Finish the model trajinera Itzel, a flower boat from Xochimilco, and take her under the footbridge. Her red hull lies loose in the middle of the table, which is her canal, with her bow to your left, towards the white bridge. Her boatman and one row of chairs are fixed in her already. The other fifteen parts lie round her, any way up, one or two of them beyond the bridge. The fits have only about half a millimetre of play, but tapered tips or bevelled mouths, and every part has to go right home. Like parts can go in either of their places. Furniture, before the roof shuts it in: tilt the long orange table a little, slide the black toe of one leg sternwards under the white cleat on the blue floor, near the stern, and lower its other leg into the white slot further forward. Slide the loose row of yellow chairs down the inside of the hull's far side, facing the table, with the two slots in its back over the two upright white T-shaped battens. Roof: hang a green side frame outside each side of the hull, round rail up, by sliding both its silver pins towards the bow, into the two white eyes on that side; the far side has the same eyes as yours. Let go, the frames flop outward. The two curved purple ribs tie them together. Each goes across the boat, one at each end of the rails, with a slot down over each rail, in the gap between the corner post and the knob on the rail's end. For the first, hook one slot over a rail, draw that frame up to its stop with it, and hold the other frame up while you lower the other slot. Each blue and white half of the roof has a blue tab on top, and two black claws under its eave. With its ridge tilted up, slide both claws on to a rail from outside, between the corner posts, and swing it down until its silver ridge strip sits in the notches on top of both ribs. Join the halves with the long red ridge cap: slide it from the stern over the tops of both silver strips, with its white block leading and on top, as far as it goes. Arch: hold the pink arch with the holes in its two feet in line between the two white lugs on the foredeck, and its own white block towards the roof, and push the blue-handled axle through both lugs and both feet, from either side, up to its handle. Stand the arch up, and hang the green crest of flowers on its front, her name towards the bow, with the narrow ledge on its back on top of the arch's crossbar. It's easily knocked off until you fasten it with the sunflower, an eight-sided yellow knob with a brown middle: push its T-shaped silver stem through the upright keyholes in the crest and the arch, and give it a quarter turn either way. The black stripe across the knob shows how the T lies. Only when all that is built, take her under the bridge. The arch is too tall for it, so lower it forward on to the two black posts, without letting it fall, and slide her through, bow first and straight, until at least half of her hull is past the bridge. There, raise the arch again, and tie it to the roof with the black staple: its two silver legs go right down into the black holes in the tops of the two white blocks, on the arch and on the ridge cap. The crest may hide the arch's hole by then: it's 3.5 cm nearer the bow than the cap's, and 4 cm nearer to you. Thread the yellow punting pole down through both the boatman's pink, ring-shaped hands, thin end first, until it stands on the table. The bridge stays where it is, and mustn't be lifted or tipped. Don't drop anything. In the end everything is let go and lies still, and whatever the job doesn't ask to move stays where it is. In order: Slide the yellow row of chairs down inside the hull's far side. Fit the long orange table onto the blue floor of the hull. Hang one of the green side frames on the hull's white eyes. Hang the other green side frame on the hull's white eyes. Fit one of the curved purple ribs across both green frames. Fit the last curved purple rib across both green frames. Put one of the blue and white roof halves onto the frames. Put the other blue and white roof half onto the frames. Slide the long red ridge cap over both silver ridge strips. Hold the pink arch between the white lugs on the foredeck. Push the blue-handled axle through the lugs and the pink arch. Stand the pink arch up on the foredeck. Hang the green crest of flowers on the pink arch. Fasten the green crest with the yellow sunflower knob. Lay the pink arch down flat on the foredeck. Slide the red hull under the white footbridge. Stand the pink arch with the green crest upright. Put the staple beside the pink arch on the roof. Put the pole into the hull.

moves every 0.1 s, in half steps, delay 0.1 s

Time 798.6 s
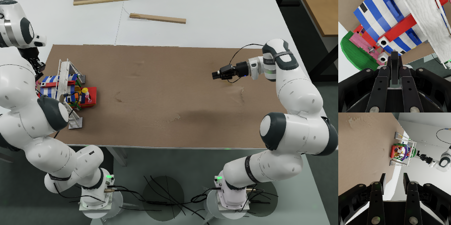C563 R561713411405532495470408476036e604648305 L339712408488597479586500449012e395649313

L467540495499516499490
L476542494499514499490
L481540494499512499490
L484540494499512499490
